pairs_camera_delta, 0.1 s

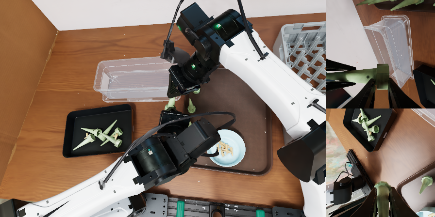R 27 -41 585, -48 49 73, 71 -27 65, 13. L 21 13 589, -1 -54 84, -17 83 53, 14. Camera 754, -19 -38 -91

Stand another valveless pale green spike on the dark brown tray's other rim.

R: grip=-6 | L: grip=+20
